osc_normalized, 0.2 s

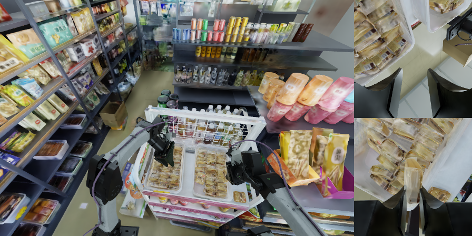R 247 -228 167, 53 28 -80, 37 -92 -7, 17. L 284 76 198, -18 -60 -78, -25 -74 62, 39. Camera -41 31 869, 70 2 -72, 4 -100 1

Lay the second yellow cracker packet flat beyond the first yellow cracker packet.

[0.050, -0.172, -0.007, 0.019, 0.099, -0.315, 0.74, 0.000, 0.000, 0.000, 0.000, 0.000, 0.000, 0.08]
